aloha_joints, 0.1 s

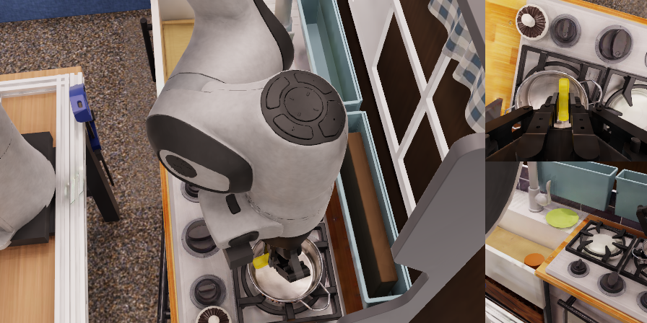R joints 12 5 -34 -156 8 159 92, 365 -156 69, -2 0 -100, -25 97 1, 12. Camera 295 -424 803, 5 48 -88, 99 -11 0
[0.218, 0.094, -0.589, -2.716, 0.133, 2.772, 1.606, 0.14]

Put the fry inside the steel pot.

[0.203, 0.146, -0.549, -2.695, 0.234, 2.809, 1.521, 0.00]
